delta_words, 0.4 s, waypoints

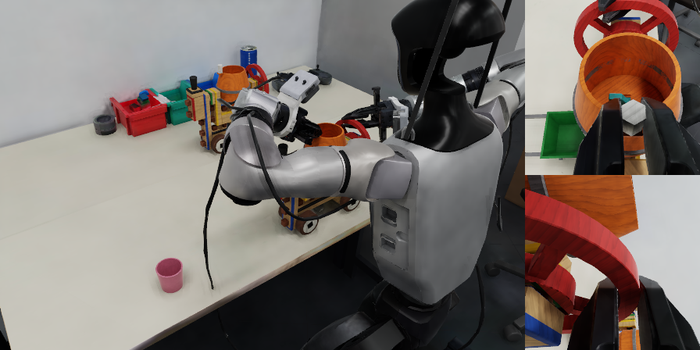R 176 423 812, -97 9 -21, -13 -98 18, 10. L 100 404 736, 69 51 51, 59 1 -80, 11. Camera 625, 0 57 82, 100 0 0

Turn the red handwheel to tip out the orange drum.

R close 10 L right 2 near 1 cw 1 open 23
